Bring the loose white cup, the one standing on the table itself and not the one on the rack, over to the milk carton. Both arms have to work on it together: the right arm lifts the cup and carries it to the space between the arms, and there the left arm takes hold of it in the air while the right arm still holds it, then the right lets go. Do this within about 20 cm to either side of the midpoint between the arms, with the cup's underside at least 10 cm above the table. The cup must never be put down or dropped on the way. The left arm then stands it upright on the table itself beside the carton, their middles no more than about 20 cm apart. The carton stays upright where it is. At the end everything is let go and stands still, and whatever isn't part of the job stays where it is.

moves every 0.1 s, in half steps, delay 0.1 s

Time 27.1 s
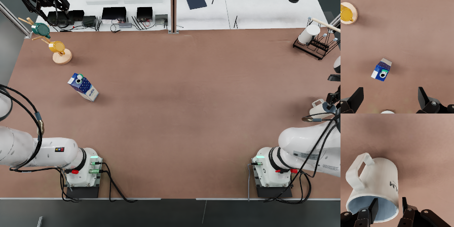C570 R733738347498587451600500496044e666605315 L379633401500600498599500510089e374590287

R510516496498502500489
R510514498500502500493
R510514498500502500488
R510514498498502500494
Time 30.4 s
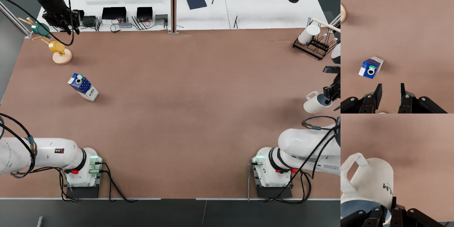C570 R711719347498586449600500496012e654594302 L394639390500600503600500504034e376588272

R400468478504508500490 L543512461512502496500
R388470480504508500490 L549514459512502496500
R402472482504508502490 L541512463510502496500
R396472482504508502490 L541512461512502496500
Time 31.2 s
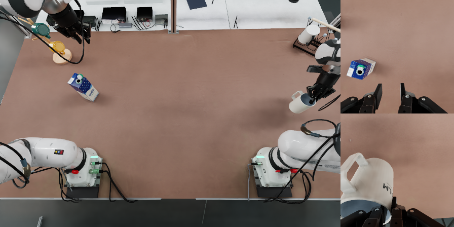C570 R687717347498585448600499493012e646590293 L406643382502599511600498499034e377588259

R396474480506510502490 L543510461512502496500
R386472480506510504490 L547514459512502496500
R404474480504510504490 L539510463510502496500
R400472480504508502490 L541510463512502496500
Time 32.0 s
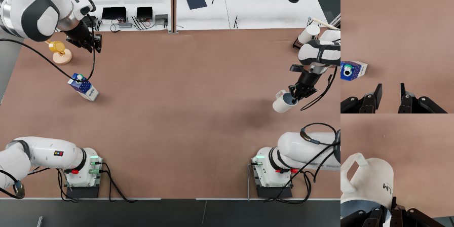C570 R664715346496586449599498489012e640589286 L416647374504598519600498494034e376590248

R400474478504510502490 L541510461512502496500
R390474478504510502490 L545512459512502494500
R408474478504508502490 L537510465510502494500
R406474478504508504490 L537510463510502494500
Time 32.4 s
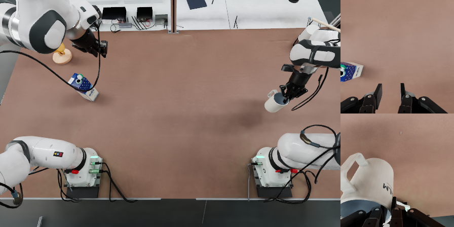C570 R650714346495586449599498488012e638588283 L423649369504597523600498491034e376592242

R402474478502510504490 L539510463512502494500
R394474478502510504490 L545510459514504494500
R412476478502510502490 L537508463512502496500
R410476478504508502490 L537508461512502496500
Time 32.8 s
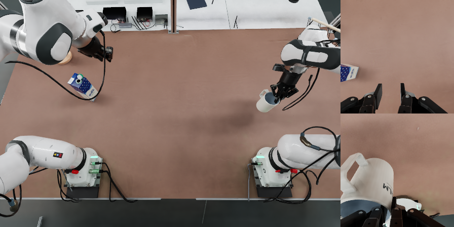C570 R638714346494586449599498486012e636588281 L428651365506596527599497488034e375594238

R406476476504510504490 L539508461512502496500
R396474476504510504490 L545510459512504494500
R414476478504508504490 L537508465510502494500
R412476478502508502490 L535508463510502494500
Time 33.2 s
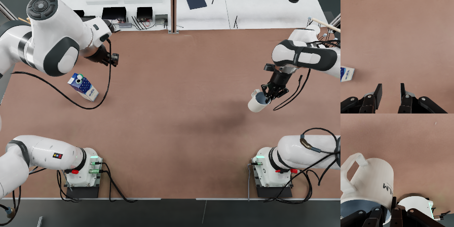C570 R626713345493586450599498484012e634588279 L434653361507595531599498485034e374596234

R408476478502510504490 L537510463512502494500
R400474480502510504490 L543510461512504494500
R418474482504510504490 L535508465512502494500
R414474486504508502490 L535508463512502494500
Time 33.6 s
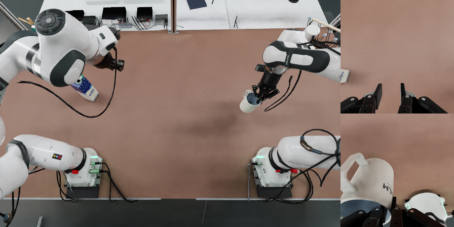C570 R613712344492586449598498482012e632588279 L440655357509594534598498482034e373597231

R410474490504510502490 L535508463512502494500
R398472492504510504490 L541510459512504494500
R414476494504510504490 L533508465510502494500
R412478496504510504490 L535508465512502494500
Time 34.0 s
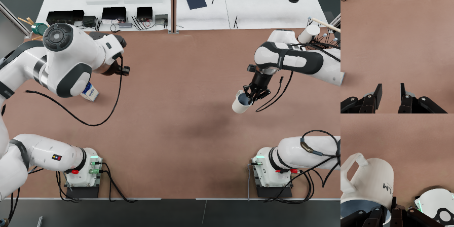C570 R602711342492586449598498480012e631588278 L446657352510592538598498479034e372599228

R410480498504510504490 L535508463512502494500
R398480498504510504490 L541508461512504494500
R414482498502508504490 L533506465510502494500
R410484498502508504490 L533506465512502494500
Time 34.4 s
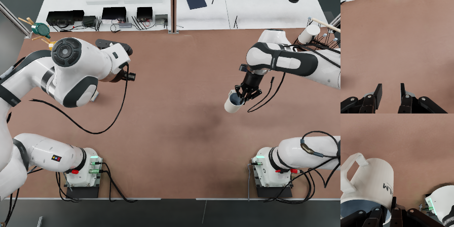C570 R590709342491587451598498479012e630588278 L451659348512590541597498476034e371600226

R406486500500510504490 L535508465512502494500
R396486500500512504490 L539510463512504494500
R412486500500510504490 L531508467510502494500
R408486500500510504490 L531510469510502494500
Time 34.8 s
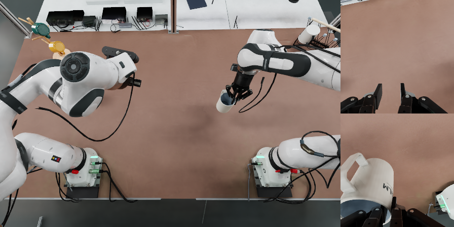C570 R580708341490587452597498477012e629588279 L457661345513589544597499474034e370601224

R404484500500510504490 L533512469512504494500
R394482500500510504490 L539514467512504494500
R412484498498510504490 L531510471510502494500
R408484498498510504490 L531512471510502494500
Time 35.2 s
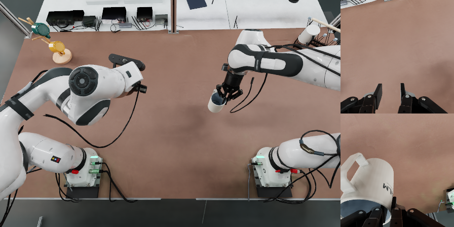C570 R568708341490587452597498475012e627589283 L462664341515587547596499471034e370602223

R406484500498510506490 L533514473512502494500
R396484500498510506490 L539518471512504494500
R412484500498510504490 L531516475510502494500
R408484498498510504490 L530518479510502494500
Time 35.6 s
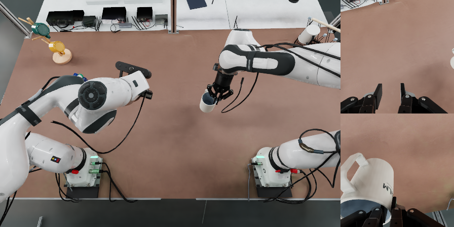C570 R554707341488587452596498473012e625590288 L469667337517584551595500468034e371603221

R404482500498510504490 L534522483508502494500
R394482500500510504490 L538528485508502494500
R410482498498510504490 L532524489506502494500
R410484498498510504490 L534530497504500496500
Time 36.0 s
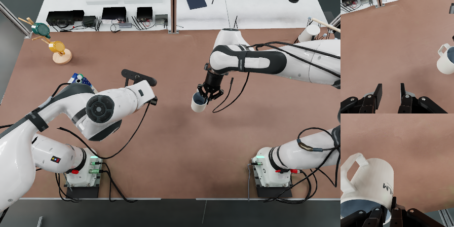C570 R543706341487587453596499471012e622591292 L473670334518582554594501467034e372604221

R408484498498510502490 L534534507504500496500
R398484500498508502490 L540540511
R414484500500508502490 L532534513
R412486502 L530536517
